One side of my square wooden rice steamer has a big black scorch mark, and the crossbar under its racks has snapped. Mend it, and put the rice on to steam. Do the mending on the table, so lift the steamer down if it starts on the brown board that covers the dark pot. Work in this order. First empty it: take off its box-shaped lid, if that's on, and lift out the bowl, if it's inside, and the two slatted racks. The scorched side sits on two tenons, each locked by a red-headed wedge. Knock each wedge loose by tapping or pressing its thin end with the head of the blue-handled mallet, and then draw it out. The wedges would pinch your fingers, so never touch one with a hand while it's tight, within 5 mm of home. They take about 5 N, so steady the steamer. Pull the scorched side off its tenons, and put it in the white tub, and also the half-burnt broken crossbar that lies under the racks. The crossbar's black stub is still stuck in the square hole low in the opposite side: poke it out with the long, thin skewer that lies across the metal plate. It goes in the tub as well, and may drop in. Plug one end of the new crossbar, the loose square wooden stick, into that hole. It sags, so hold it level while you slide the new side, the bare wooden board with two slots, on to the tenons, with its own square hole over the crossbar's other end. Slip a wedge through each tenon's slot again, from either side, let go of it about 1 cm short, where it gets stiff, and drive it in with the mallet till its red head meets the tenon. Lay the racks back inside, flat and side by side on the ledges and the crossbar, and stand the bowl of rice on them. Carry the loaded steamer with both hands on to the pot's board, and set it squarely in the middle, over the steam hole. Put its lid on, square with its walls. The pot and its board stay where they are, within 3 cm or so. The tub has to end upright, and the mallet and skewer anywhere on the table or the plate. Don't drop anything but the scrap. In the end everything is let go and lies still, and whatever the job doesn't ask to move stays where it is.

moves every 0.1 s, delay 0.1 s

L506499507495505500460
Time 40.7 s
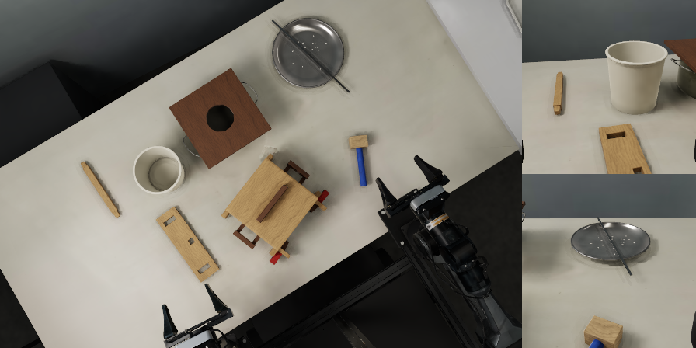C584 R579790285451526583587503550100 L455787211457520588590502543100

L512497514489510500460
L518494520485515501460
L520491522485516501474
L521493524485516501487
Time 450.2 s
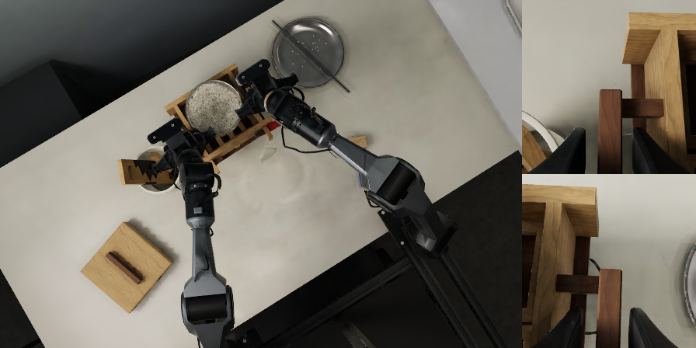C584 R495796334471585544583500555026 L448797303469582548583499555026

R510478488 L508478487
R518469480 L508469478
R525467475 L507463472
R535482477498500499500 L497469467501500500513
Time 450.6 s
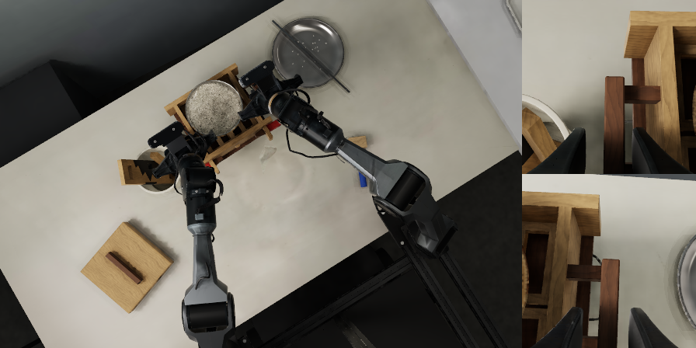C584 R498787331469584545583501555026 L449791299469582548583499555026

R541497481497500498500 L490478464501500499513
R544507486497500498500 L485485464502500499507
R531507494 L487490476
R531507496 L486496479503500499500
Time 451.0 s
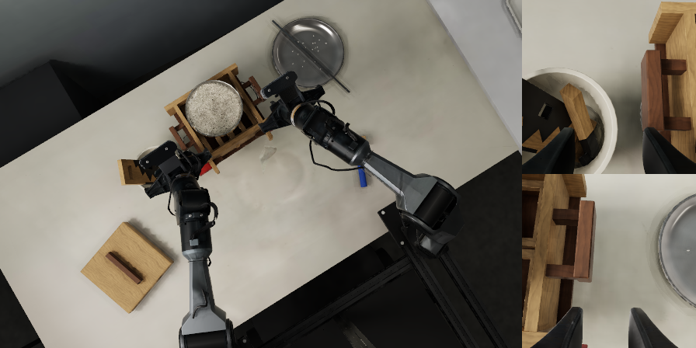C584 R510784323470585543583501556026 L446785287469582548583499556039

R535508494 L482501476503500499500
R542510492 L479504472503500499500
R531507495 L484501479503500499500
R531508495 L484502480504500499500
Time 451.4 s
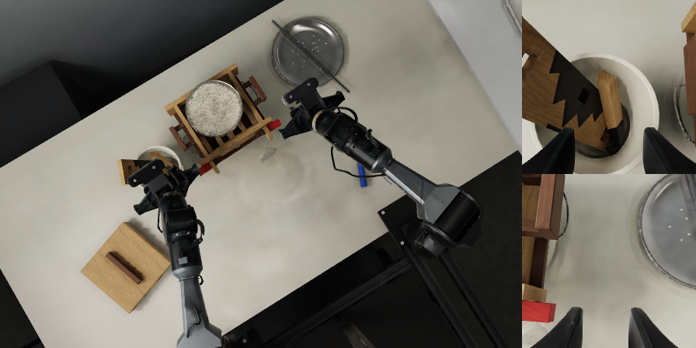C584 R521786320470585543583501556026 L440786279469581549582497557039

R534509493 L483505477504499499500
R541512491499500498500 L481507473504499500500
R530509494 L484504481504499500500
R530509493500501499500 L485502480504499501500
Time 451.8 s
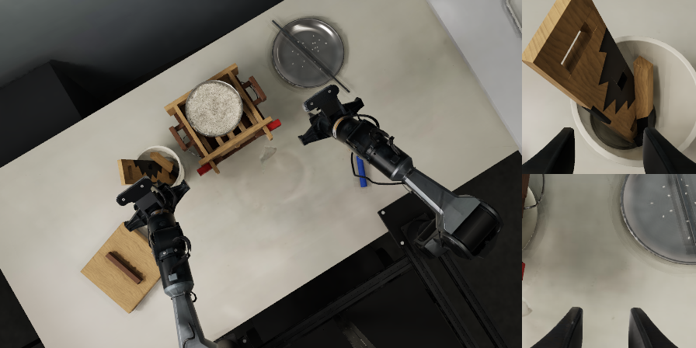C584 R532788317470585543583501556026 L434790270469580550581495558039

R534510491 L484502475505499501500
R540512489 L483504470505498501500
R530510492 L487501478504498501500
R516506497 L487503478504498501500
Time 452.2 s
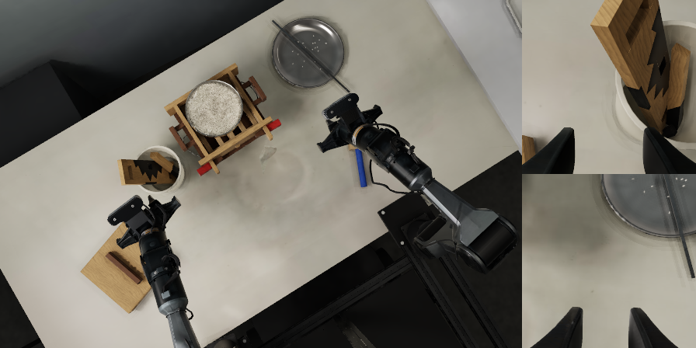C584 R543790314471585544583500556026 L429792261467579552580494560039

R506503500 L485505474505498502500
R503502501 L482508469505497502500
R503503501 L481509466505495503500
R503503501 L482509466505495504500
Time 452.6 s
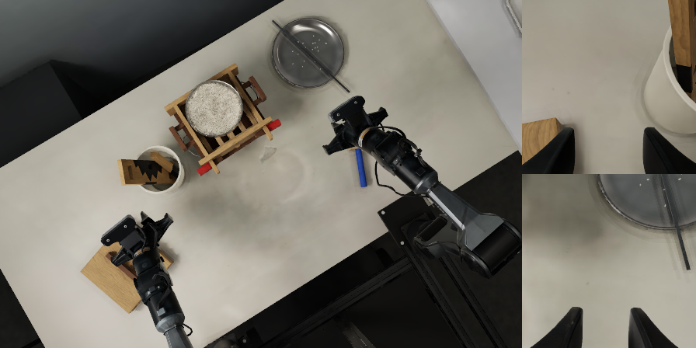C584 R545791313470585544583500556026 L424796251465577554578493562039

R503503501 L482509467505494505500
R503503501 L483510466504493506500
R503503501 L484509466504493507500
R503503501 L485508467504493507500
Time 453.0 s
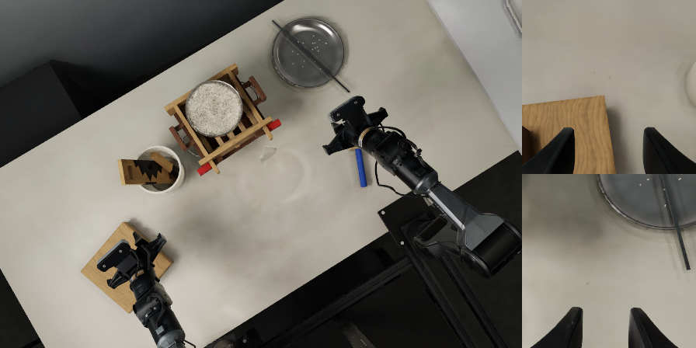C584 R545791313470585544583500556026 L419801239457573553574494567039

R503503501 L489504478503495506500
R503503501 L490502481503495505500
R502502501 L491502483502495505500
R501502500 L492503484502495505500
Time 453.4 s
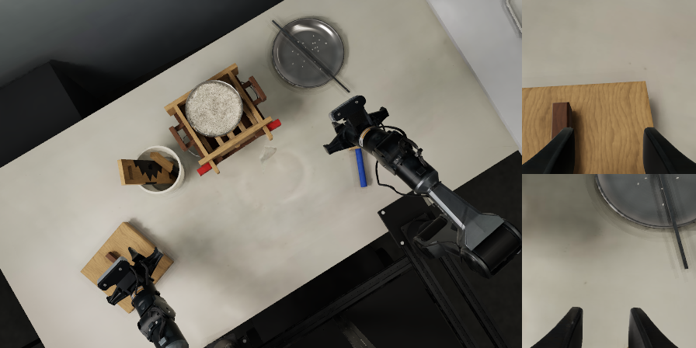C584 R546791313470585544583500555026 L416804230450570552570497572039

L493502486502496505500
L494500488502496504500
L494499491502497503500
L494499492501497503500
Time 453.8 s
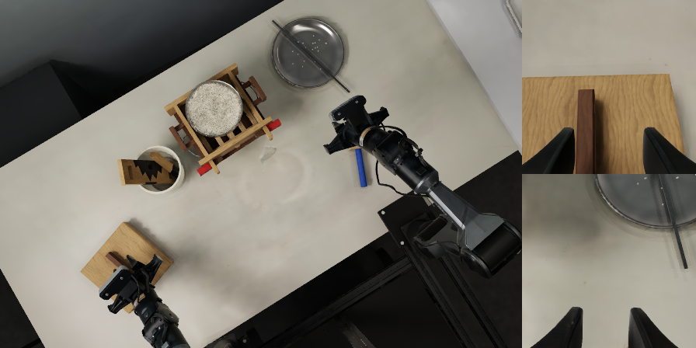C584 R546791313470585544583500555026 L414807226446567550567499575039

L495499492501497503500
L496500492501498503500
L496500492501498503500
L496498495502498502500
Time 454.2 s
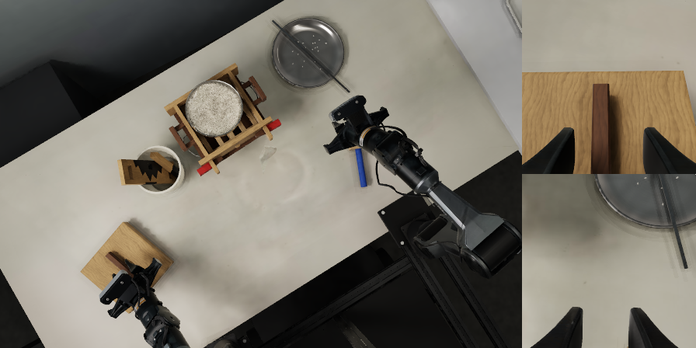C584 R546791313470585544583500555026 L414808223443566549565500576039

L497497498
L497496500
L498496500
L498497500
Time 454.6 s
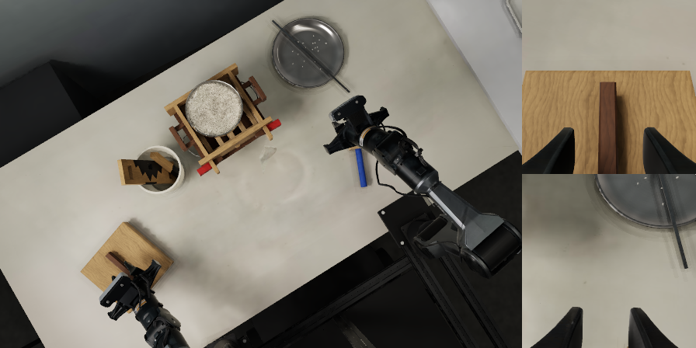C584 R546791313470585544583500555026 L413808222442565549564500577039

L498497500
L498497500
L498497500
L498497500
L499497500
L499497500
L499497500
L499498500
L499498500
L499498500
L499498500
L499498500
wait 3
L498512502
L497522503
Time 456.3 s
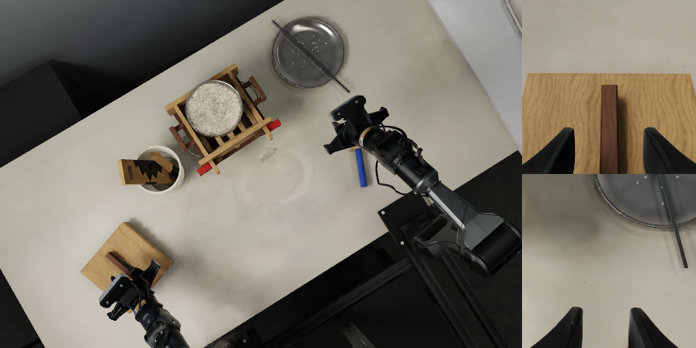C584 R546791313471585544583500555026 L413807222441564549564500577039

L497529503
L498528503
L499518502
L499515502
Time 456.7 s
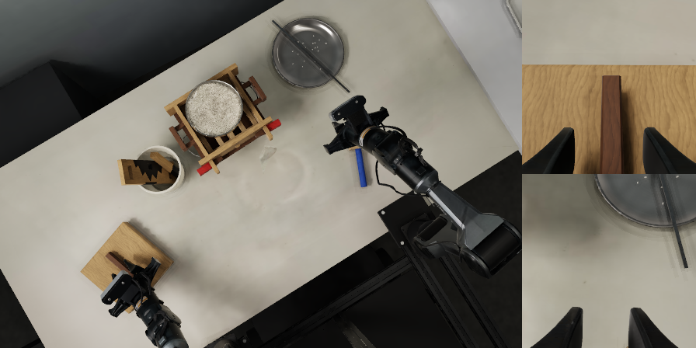C584 R546791313471585544583500555026 L411814223440564549564500577039

L500515501
L501515501
L501514500
L501514500
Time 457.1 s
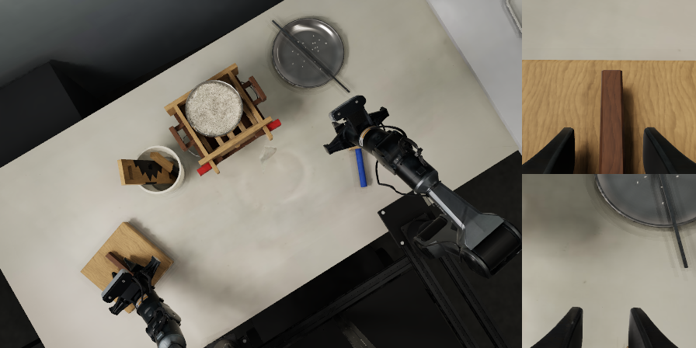C584 R546791313471585544583500555026 L410817224440563549564500577039

L501512500499500498488
L502510500499500498488
L502508499499500498474
L502507499499500499479
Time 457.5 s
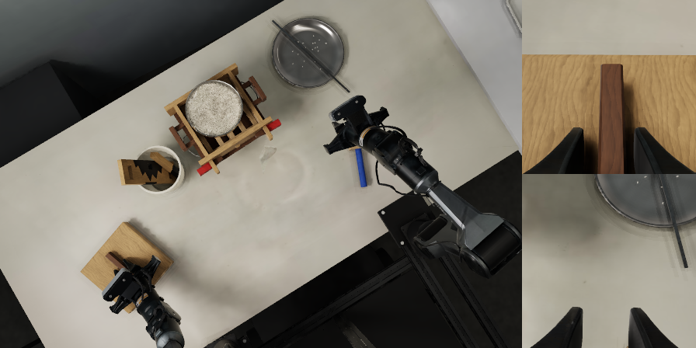C584 R546791313471585544583500555026 L410819224440563549564500577023

L502506499499500499491
L502506499499500499494
L502506499499500498494
L502506499499500498494
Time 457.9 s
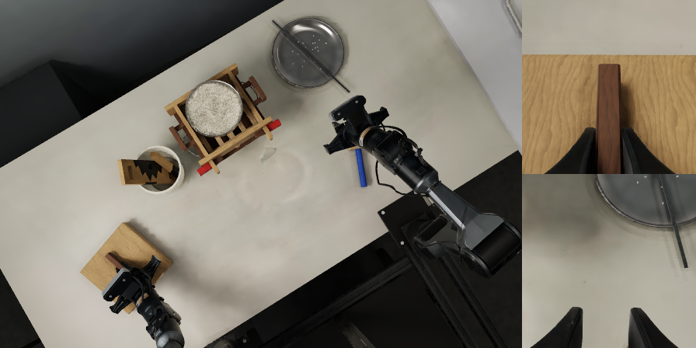C584 R546791313471585544583500555026 L410819224440563549564500577014

L502503499
L501499498
L501500498
hold
hold
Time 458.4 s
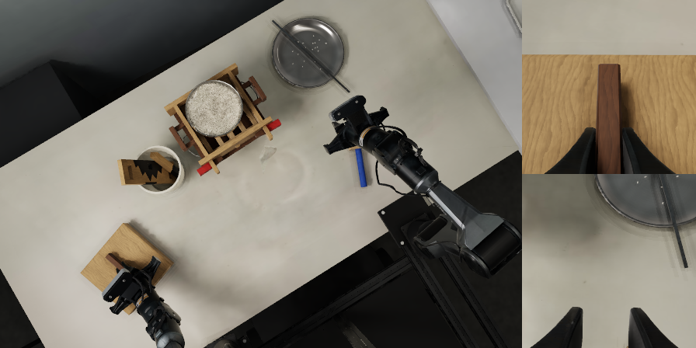C584 R546791313471585544583500555026 L410819223441564549564500577014

hold
L500499501
L500498502500500500490
L499497502
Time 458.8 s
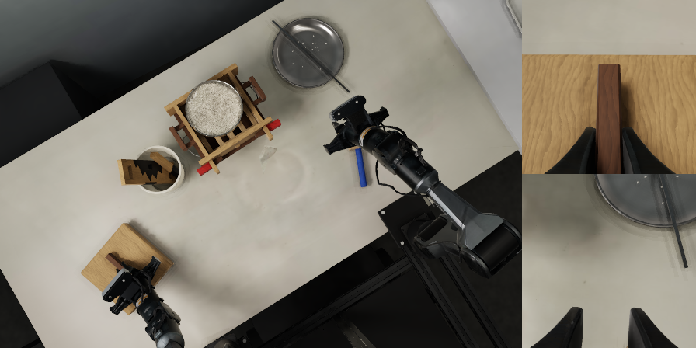C584 R546791313471585544583500555026 L410819223441564549564500577014

L498495502501500502490
L498495502
L498495502
L498494502
L498493502
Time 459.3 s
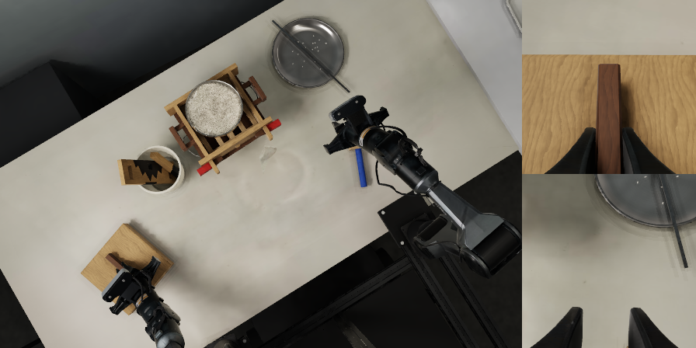C584 R546791313471585544583500555026 L411819223441565549564500577014

L498493502
L498492503
L497492503
L497491503
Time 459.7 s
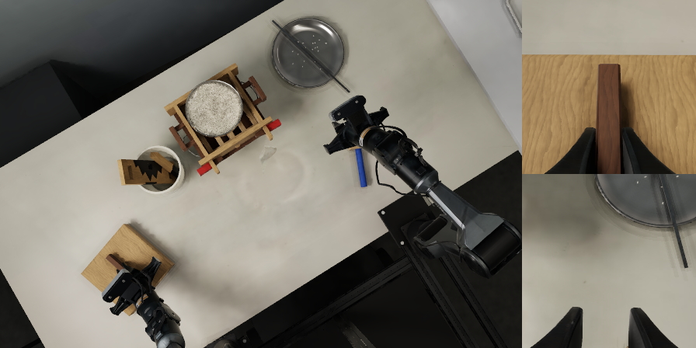C584 R546791313471585544583500555026 L411819223441565548564500577014

L497491504
L496490504
L496487504502500502490
L496483504502500502490
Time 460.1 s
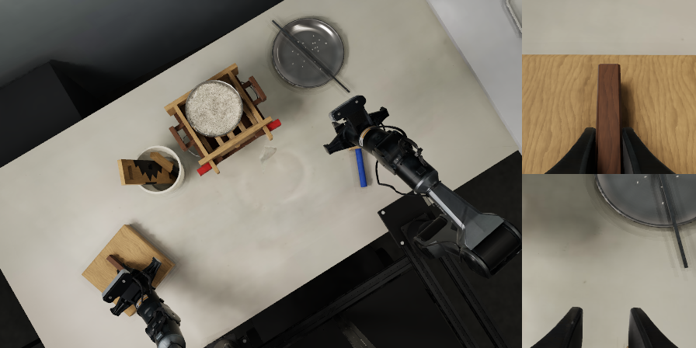C584 R546791313471585544583500555026 L411818223442566548564500577014

L494471507503500503490
L493461509504500504490
L487451520507501505490
L483446530509502506490
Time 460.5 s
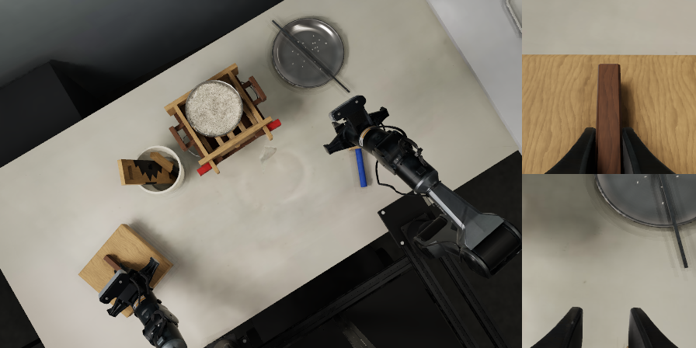C584 R546791313471585544583500555026 L410812224442565548564500577014

L480442536510502507490
L479440537510503507490
L480438535508503506490
L481437532508502504490
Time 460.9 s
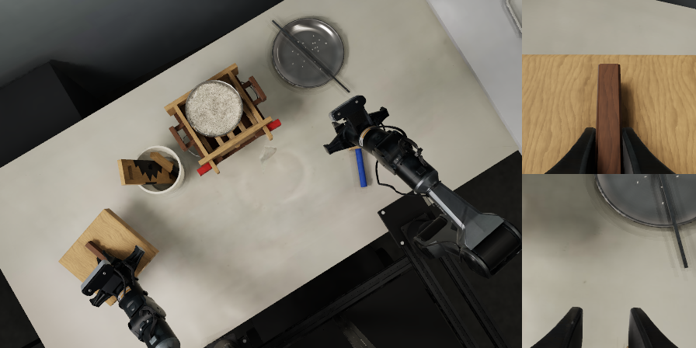C584 R546791313471585544583500555026 L404796233439558554565497576014

L487436531506503503490
L492436530505503502490
L505440531504505500490
L516443532504506499490
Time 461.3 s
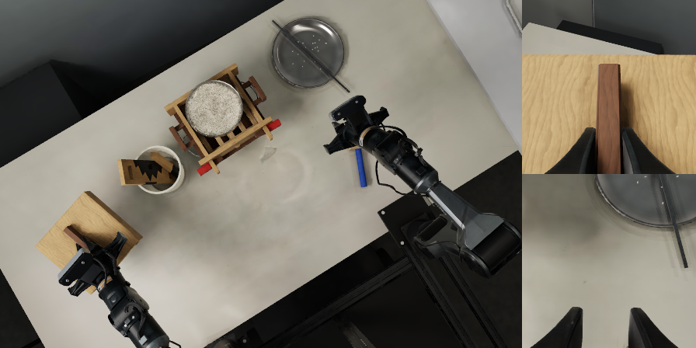C584 R546791313471585544583500555026 L399777242440555558566494574014

L525456532503507499490
L530465531503507500490
L529472529503506501490
L531475528503507502490
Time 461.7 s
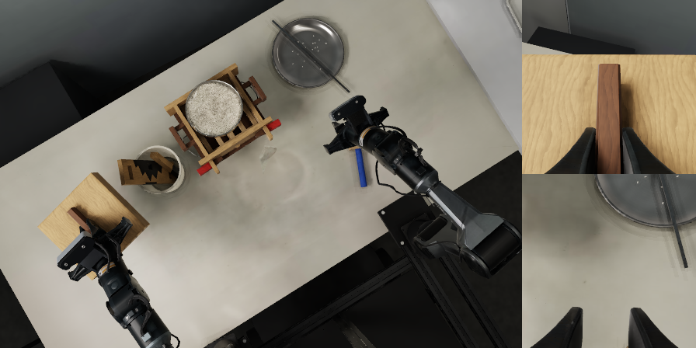C584 R546791313471585544583500555026 L407766252446557562571492570014

L533475529503507502490
L532476528503507503490
L535478525503507502490
L538481522504507502490
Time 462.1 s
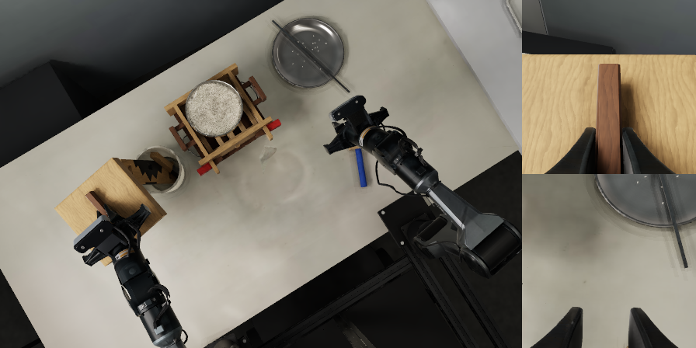C584 R546791313471585544583500555026 L417762259450557565576492565014

L538483520504507502490
L541483517504507502490
L543483515504507502490
L542484513505507501490
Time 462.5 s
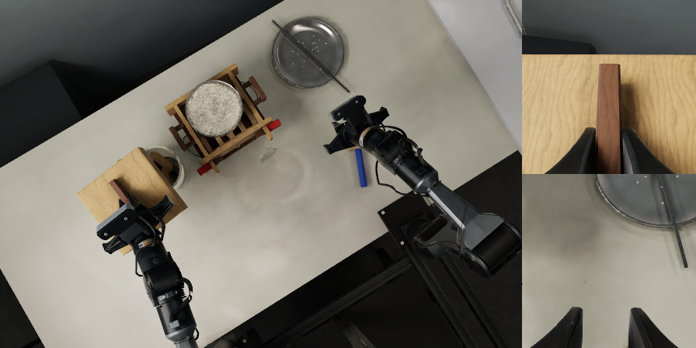C584 R546791313471585544583500555026 L429761265455557568580492560014

L540484518504507501490
L539486522504507501490
L536486524503506501490
L532486531503505502490
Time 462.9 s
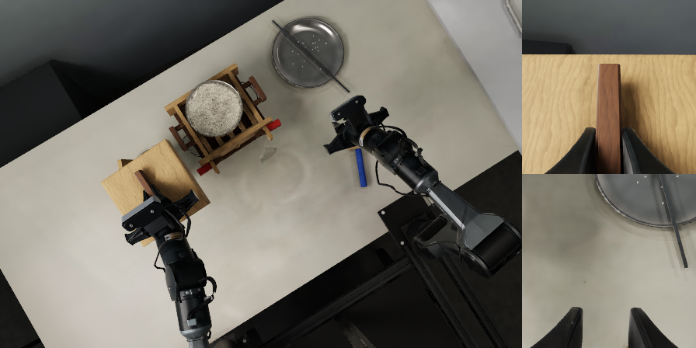C584 R546791313471585544583500555026 L442759270459556572584492554014

L528486537502503502490
L525487538502503502490
L523488539502502503490
L521489541502502503490
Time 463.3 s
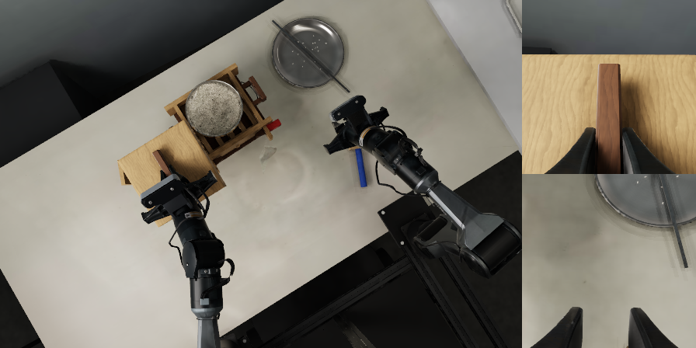C584 R546791313471585544583500555026 L451757281461556573585493552014

L520490540502501503490
L520492540502501503490
L520494541501500503490
L520495539502500503490
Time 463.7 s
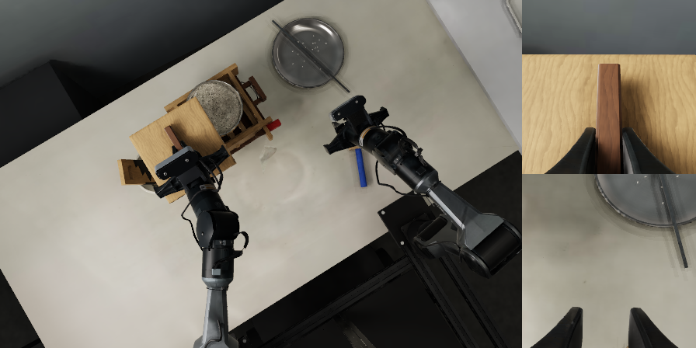C584 R546791313471585544583500555026 L456757294459556572585496552014

L521498539502500503490
L521500537502500503490
L520500535502500503490
L515498524502500503490
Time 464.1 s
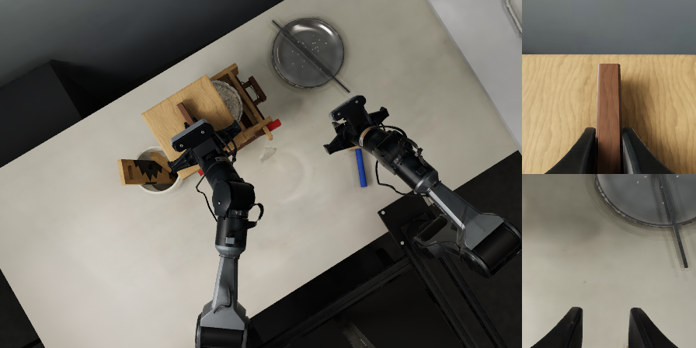C584 R546791313471585544583500555026 L462760306457556571585498553014

L513498519502500502490
L512497516502499502490
L512496515503500502490
L512496513503500502490
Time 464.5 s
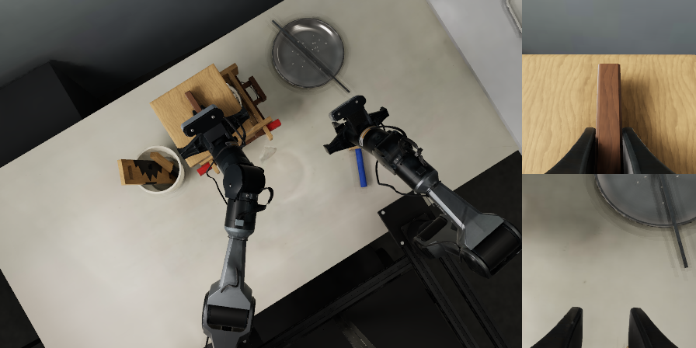C584 R546791313471585544583500555026 L465763313455556569584500554014

L510495511503501502490
L509494510503500502490
L508493509503500502490
L508493509503501502490
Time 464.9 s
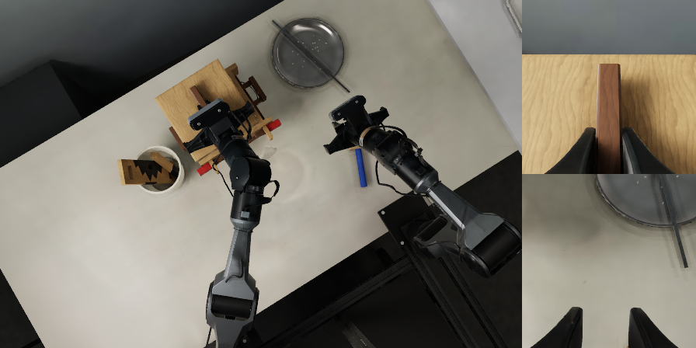C584 R546791313471585544583500555026 L467766316454556569583501555014

L509493508503501502490
L508492507503501502490
L507491505503501502490
L506490503503501501490
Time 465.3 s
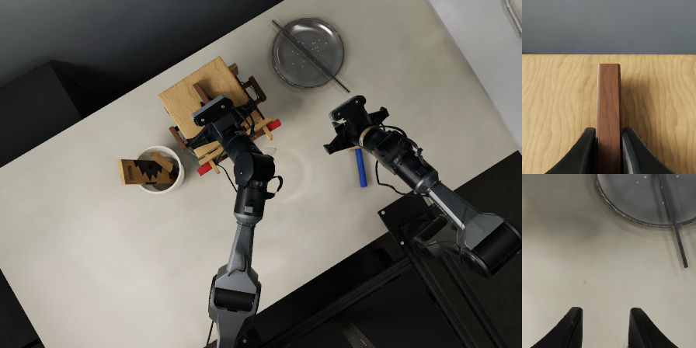C584 R546791313471585544583500555026 L469767318453556569583501556014

L505489502503501501490
L504488502503501501490
L504489502503501501490
L505489502503502501490
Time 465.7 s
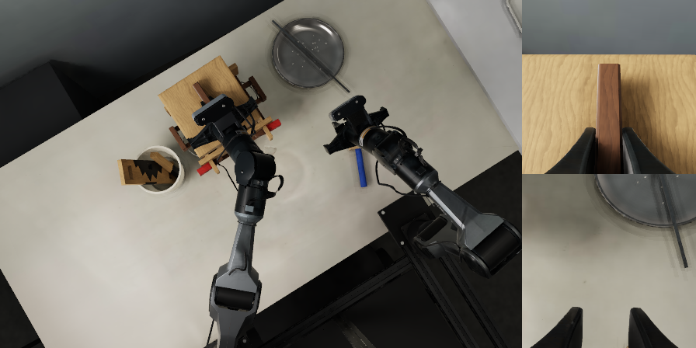C584 R546791313471585544583500555026 L469767318453556568583501556014

L505490502503502501490
L505490502503502501490
L505489502503502501490
L505490502503502502490
L505490502503502501490
L505490502503502501490
L505490502503502501490
L505490502503502501490
L506500505500502500490
L508510507497502498490
L508518507496502497490
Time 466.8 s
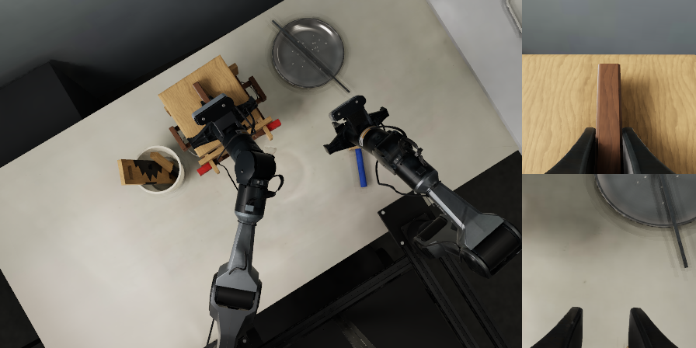C584 R546791313471585544583500555026 L469768319453556568583501556014

L508522505496502497490
L506514503498502498490
L505510502499502498490
L504508503
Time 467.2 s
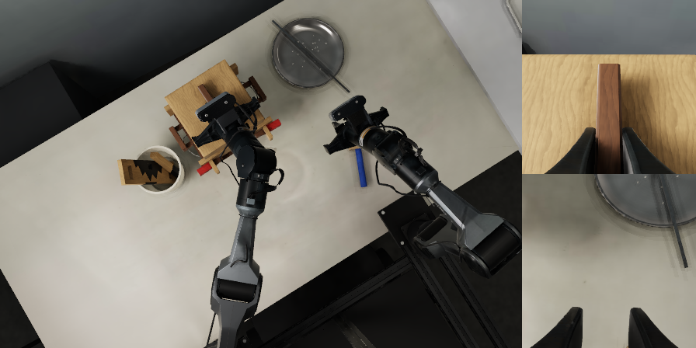C584 R546791313471585544583500555026 L471776319455562564583502555014

L505507504501502499490
L504505504
L503500503502502499490
L503500503
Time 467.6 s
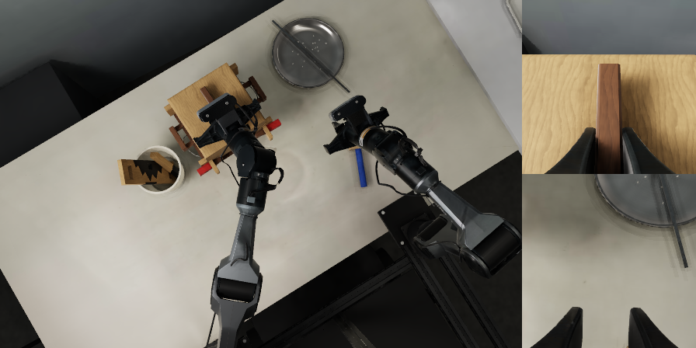C584 R546791313471585544583500555026 L471780319457564563583502555014

L502501502
L501503501
L501505502
L501504502
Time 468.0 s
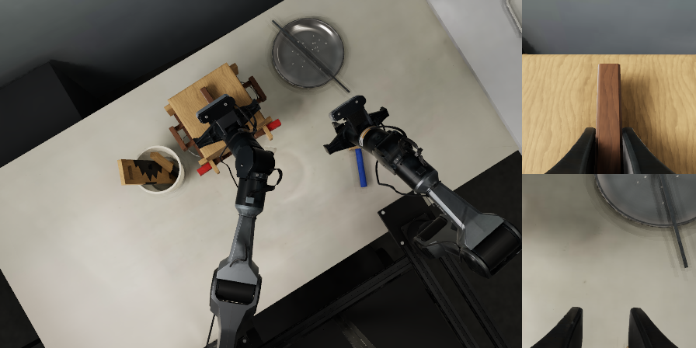C584 R546791313471585544583500555026 L471781319458564564584500555014

L501503502
L501503502
L501503502
L501503502
L501503502
L501503502
L501503502
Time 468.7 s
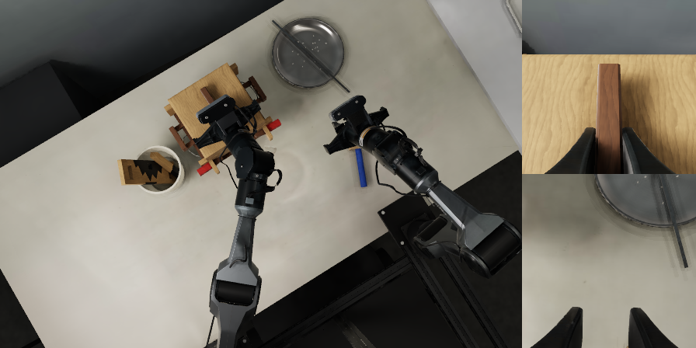C584 R546791313471585544583500555026 L471781319458563565584500554014

L501503502
L501503501
L500503501
L501503501
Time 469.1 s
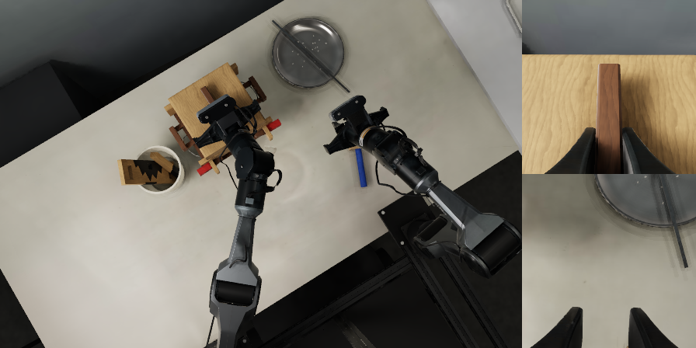C584 R546791313471585544583500555026 L471781319458563566584500554014

L500503500
L500503500
L500503500
L500503500
L500503500
L500503500
L500503500
L500503500499500500532
L500502500499500500532
L500502500499499500523
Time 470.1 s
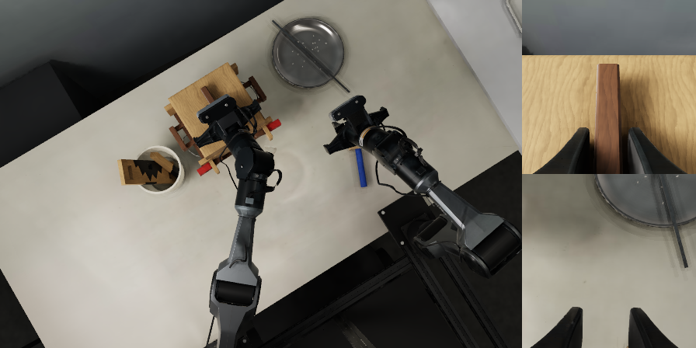C584 R546791313471585544583500555026 L471781320458563566585500553031

L500500499499499500505
hold
hold
hold
L503484492
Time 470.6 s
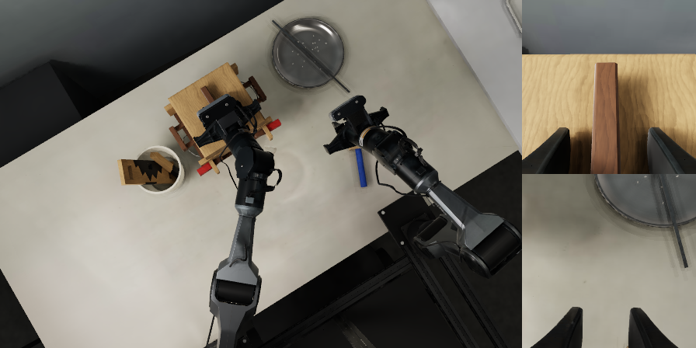C584 R546791313471585544583500555026 L471782320458563566585500553044

L507469486
L509461473500500499500
L514457461
L512469455
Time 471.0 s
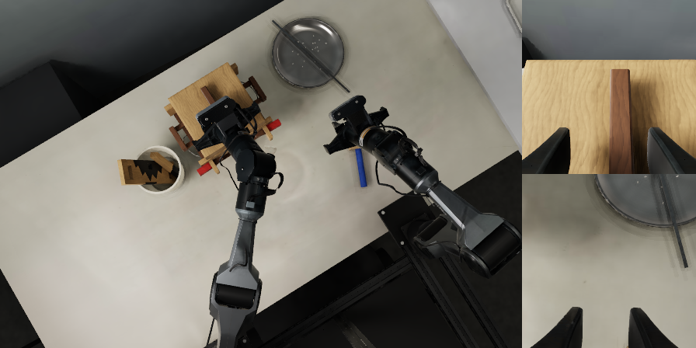C584 R546791313471585544583500555026 L471775315457563564584502554044

L506485455
L501496460
L501497474
L502498480
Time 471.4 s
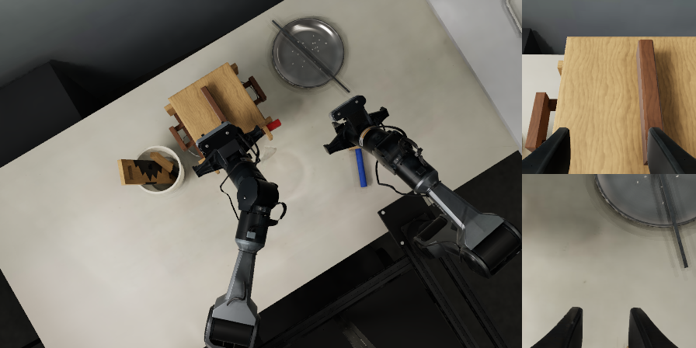C584 R546791313471585544583500555026 L472770301457564564584502555044

L502499482
L502501483
L501500485
L502499487
